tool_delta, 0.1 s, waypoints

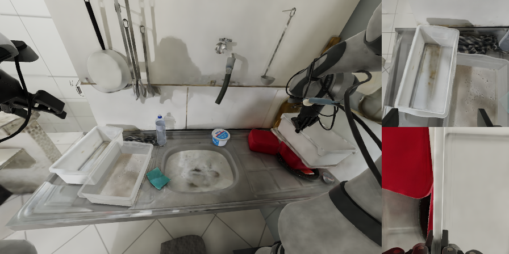R 602 410 560, 13 99 3, 99 -13 6, 12. L -407 228 328, -6 87 49, 100 1 10, 89. Camera 627, 3 60 80, 100 -5 0

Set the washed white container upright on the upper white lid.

R503502499499500500489
